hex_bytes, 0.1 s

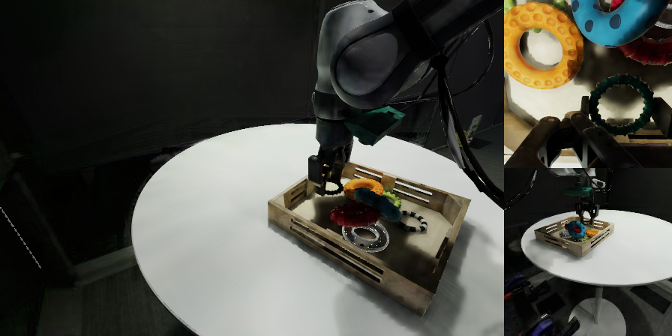R 164 318 466, 3 100 0, -72 2 -69, 63. Camera 369, -2 49 87, 100 4 0

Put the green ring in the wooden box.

8017FE84C8068037F1BD0
